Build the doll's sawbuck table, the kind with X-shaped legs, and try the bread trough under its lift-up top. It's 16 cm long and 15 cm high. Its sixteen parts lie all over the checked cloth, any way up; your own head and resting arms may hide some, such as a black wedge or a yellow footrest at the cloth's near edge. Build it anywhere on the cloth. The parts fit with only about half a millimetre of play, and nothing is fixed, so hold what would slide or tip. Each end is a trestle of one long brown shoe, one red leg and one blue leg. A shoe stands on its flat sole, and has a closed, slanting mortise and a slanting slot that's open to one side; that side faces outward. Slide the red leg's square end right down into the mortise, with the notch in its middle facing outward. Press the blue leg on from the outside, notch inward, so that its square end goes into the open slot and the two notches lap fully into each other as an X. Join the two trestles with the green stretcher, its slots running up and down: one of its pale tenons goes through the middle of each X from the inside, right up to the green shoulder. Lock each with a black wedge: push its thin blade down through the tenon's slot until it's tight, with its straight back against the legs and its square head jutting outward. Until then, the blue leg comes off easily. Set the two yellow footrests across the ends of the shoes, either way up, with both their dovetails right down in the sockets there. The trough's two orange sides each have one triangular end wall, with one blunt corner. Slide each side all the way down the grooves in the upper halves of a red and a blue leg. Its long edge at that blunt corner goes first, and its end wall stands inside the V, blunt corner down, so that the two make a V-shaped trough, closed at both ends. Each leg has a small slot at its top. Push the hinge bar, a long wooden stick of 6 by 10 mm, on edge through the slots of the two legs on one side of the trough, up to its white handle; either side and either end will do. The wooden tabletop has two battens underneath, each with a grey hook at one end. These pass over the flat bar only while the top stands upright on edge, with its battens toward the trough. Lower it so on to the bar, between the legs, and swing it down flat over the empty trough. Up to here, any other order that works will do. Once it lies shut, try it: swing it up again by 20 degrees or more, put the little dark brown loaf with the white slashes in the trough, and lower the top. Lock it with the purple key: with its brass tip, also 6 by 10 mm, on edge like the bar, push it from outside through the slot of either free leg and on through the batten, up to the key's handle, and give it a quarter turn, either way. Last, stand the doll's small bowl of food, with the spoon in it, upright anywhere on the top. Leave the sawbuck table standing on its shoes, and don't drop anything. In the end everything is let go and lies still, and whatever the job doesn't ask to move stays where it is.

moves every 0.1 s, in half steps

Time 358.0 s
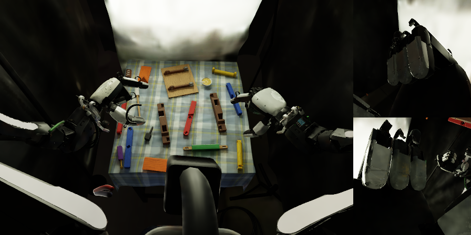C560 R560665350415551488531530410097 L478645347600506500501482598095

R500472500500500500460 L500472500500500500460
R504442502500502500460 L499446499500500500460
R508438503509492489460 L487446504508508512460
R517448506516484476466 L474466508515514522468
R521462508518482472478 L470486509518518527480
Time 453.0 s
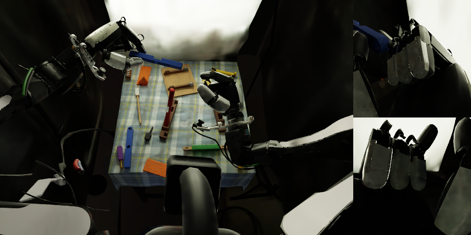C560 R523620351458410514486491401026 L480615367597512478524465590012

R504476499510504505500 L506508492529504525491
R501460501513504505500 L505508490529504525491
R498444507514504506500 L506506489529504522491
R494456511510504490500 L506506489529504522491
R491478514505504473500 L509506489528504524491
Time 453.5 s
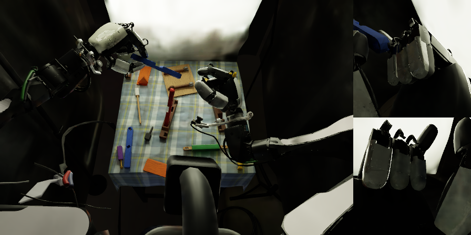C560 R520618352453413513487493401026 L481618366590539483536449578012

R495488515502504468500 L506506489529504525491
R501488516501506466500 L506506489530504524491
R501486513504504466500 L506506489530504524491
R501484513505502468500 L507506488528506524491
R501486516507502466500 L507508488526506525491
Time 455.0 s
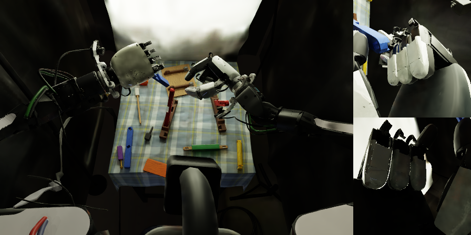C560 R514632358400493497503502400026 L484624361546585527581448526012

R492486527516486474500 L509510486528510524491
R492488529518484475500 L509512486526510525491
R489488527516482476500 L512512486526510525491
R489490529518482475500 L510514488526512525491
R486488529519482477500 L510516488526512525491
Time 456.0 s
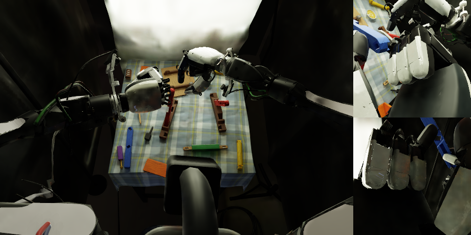C560 R511640363421546461548508413026 L486630358516574565599487490012

R481492529522472482500 L507530488523516525491
R481488526517476489500 L512548483508514520491
R482488525513482493500 L516568479490510512491
R486492526516486491500 L518574481487510509491
R488492528517486492500 L512572486487508509491
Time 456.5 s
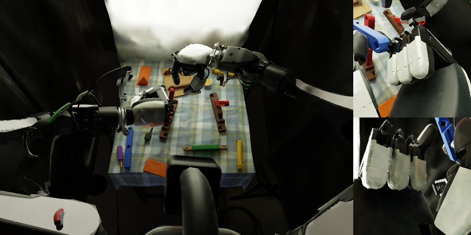C560 R508643364438560449568508427026 L489643354513575565598501480012

R486490526516488493500 L509564492487506507491
R488488525513492496500 L506552495491504505491
R489488524513494496500 L506544495493504504491
R492488524511496498500 L506536495493502504491
R492484524511500500500 L506520497
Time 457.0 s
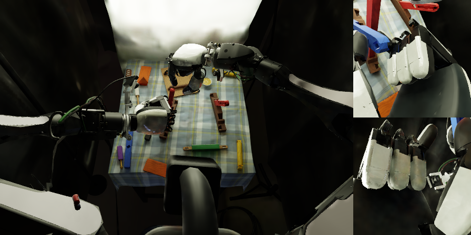C560 R507644365447565446576508435026 L490654352511580559597504477012

R494486525511500500500 L506516497497502500491
R494488525513496499500 L506516497497502500491
R494488525511496498500 L506518497497502503491
R492488524511496498500 L506516497
R491488525513496499500 L506516497497504500491
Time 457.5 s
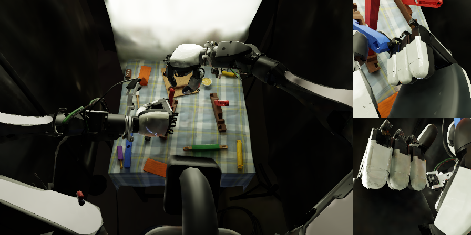C560 R507646365454569445581508442026 L491658352511582557597504476012

R491488525513496499500 L506518497
R492488524510500499500 L504512499
R494486522508502500500 L504506496
R494482522508504503500 L503502497
R496482523508506503500
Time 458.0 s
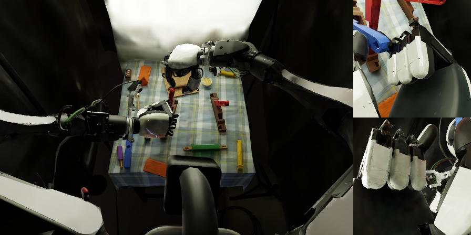C560 R506646366458571444584507446026 L491660352511582556597504475012

R496482523508508503500
R496482523508508503500
R496482523508506503500
R496484523507506502500
R498484521507506502500
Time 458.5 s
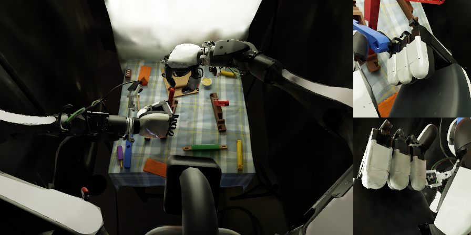C560 R506646366457571444584507446026 L491660351511582556597504475012

R496482523508506503500
R496482523508506503500
R496482523508506503500
R496482523508506503500
R496482523508506503500
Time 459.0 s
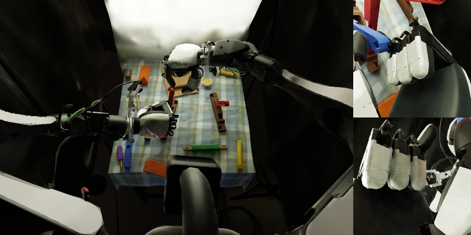C560 R506646366457571444584507446026 L491660351511582556597504475012

R499484523507508502500
R499484523507508502500
R496482523508506503500
R496482523510506502500
R496482523510506502500
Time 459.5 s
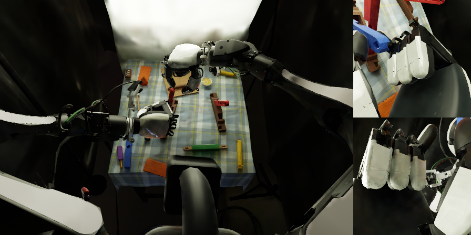C560 R506646366457571444584507446026 L491660351511582556597504475012

R492490529514494498500
R488498536521482494500
R483504535520478492500
R482504528517482495500
R482502525514486498500
